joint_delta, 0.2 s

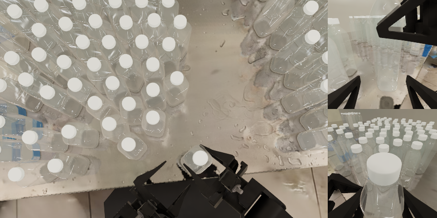R joints -6 40 60 -138 -18 -28 30, 270 -45 190, 71 66 -27, 68 -73 0, 48. L joints 17 -40 -91 123 22 38 4, 235 2 122, 64 -76 -8, -76 -65 0, 72. Camera 267 23 872, 16 -2 -99, -10 -99 0

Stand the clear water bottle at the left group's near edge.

R500500500500501500500489 L510522504489503501486501
